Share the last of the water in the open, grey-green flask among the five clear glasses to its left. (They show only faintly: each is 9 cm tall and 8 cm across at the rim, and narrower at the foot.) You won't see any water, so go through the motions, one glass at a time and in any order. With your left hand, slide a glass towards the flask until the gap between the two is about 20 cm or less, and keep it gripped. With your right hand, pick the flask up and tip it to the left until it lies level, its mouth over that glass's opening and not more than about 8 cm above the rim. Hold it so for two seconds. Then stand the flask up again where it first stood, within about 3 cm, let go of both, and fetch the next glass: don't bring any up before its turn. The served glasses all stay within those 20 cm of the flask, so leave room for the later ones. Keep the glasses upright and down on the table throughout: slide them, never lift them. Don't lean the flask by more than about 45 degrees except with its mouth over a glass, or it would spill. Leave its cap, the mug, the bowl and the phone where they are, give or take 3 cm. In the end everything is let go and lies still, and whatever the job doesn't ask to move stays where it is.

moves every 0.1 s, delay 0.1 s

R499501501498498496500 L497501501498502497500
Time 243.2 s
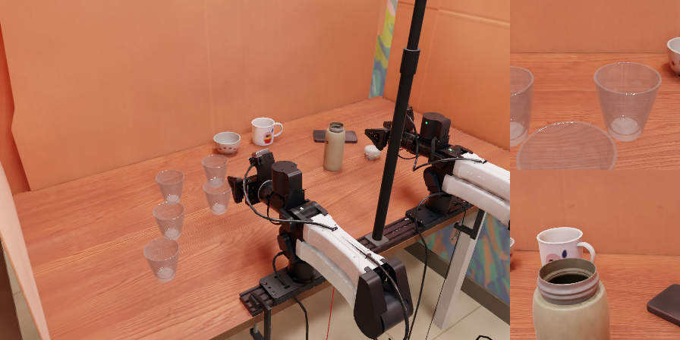C531 R593645557434499575575503566091 L492650495446508584584502554091

R497502502497495492500 L494502502496503495500
R495501503494491489500 L491504504493507493500
R493491502494487489500 L492497507494511495500
R490485502495483489500 L492497508495515497500
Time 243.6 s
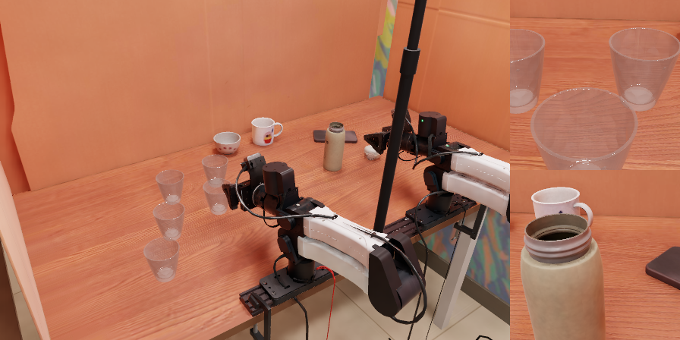C531 R594651559433514573574503567091 L487655493445520581583500556091

R488486502495481489500 L494502509494519498500
R488487504497478489500 L495507507494520499500
R489488506499477490500 L495507506496521500500
R490489510501476491500 L494507505498521503500
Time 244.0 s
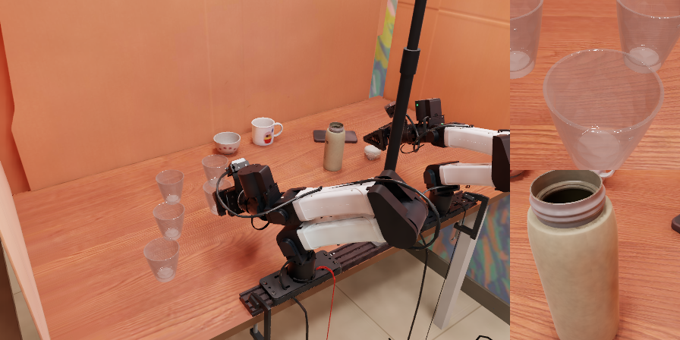C531 R593654561427534560565505576091 L482662492455532583587496549091

R490491512503475491500 L493507504498521504500
R491493515505475493500 L494507505499520505500
R491493516508477495500 L493502507501518507500
R492493515509480497500 L493499507502515508500
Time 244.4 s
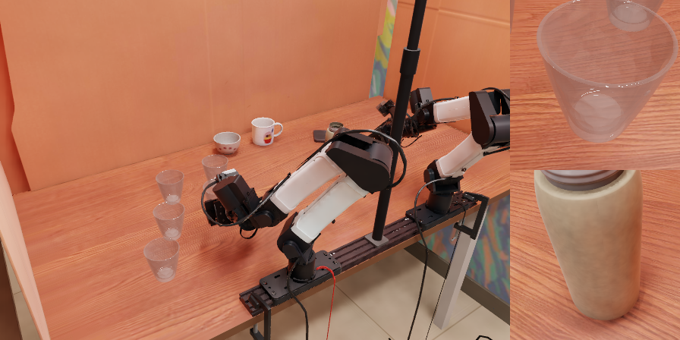C531 R591659565422549539549509587091 L479670492469539587593493536091

R492490513510485499500 L493496508503512508500
R492491512510489501500 L493494509503509507500
R493491510509492502500 L493493509502507506500
R493491510507493502500 L493494509502505505500
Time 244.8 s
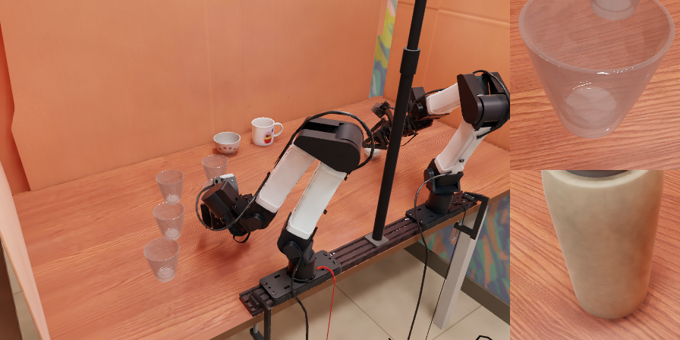C531 R589662567419551529537506593091 L478673493477539589596495527091

R493491510506494502500 L492494509502505505500
R492491511506494502500 L493496509501504504500
R492490511506494503500 L494495510501505504500
R493488510506495503500 L494493508502504504500
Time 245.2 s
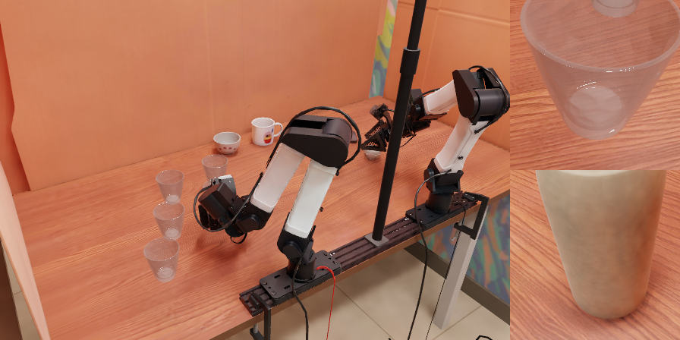C531 R589664568418551527534506594091 L477675494478539589597496526091

R494486508506496503500 L494492506502503504500
R495485508506497503500 L495492505502503504500
R495484508506497503500 L495491505502503504500
R495485507506497503500 L495491506502503504500
